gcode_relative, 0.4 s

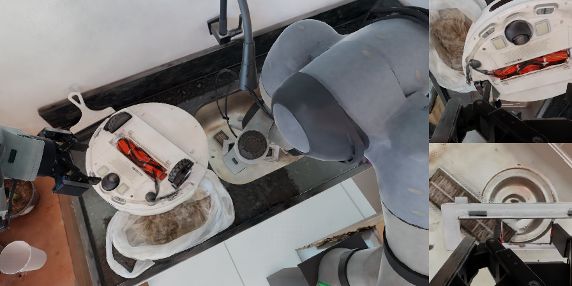R 456 -280 47, 29 -25 -92, -54 -84 6, 63. L 463 156 369, 3 -47 -88, 100 8 -1, 88. Camera 142 -2 947, 40 -18 -90, -42 -91 0

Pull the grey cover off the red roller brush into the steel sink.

T1 G91 G1 X0.2 Y0.1 Z-0.4 A0.3 B0.3 C0.2 S23.6
T2 G91 G1 X0.0 Y0.0 Z0.0 A0.0 B0.0 C0.0 S88.0
